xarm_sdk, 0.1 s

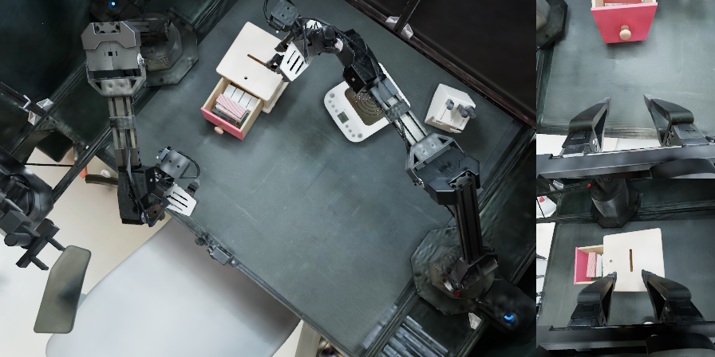R 113 174 173, -23 62 -75, 97 11 -21, 40. L -223 185 81, 59 8 -80, 10 -99 -2, 56. Camera -243 -85 1218, 12 9 -99, 61 -79 0
right.set_servo_cartesian([112.5, 174.3, 173.2, -164.6, -38.9, 86.6])
right.set_gripper_position(547)
left.set_servo_cartesian([-222.5, 185.0, 81.1, -178.6, -36.7, 4.9])
left.set_gripper_position(759)

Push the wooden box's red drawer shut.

right.set_servo_cartesian([111.5, 171.2, 173.2, -164.2, -38.6, 86.4])
right.set_gripper_position(545)
left.set_servo_cartesian([-222.3, 185.2, 80.9, -178.5, -36.7, 4.9])
left.set_gripper_position(763)
